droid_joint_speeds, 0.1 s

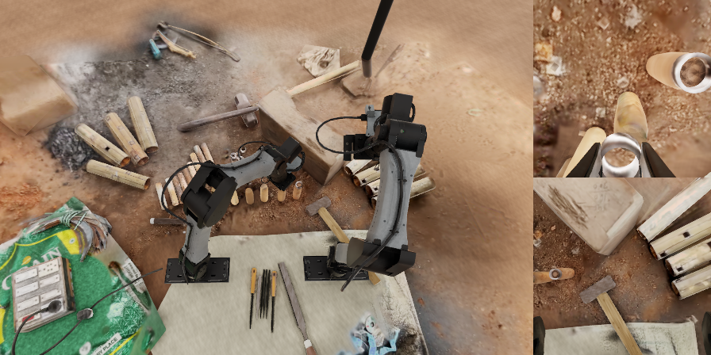R joints -14 76 98 -85 -5 -10, 268 -280 403, 45 -2 -89, -3 -100 0, 98. L joints -44 113 80 -43 -1 2, 306 -60 144, 19 -16 -97, -71 -70 -2, 25. Camera -158 -1 1064, 46 0 -89, -2 -100 0

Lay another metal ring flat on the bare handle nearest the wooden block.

[0.00, 0.00, 0.00, 0.00, 0.00, 0.00, 0.00, 0.00, 0.01, 0.00, 0.01, -0.02, -0.01, 0.82]
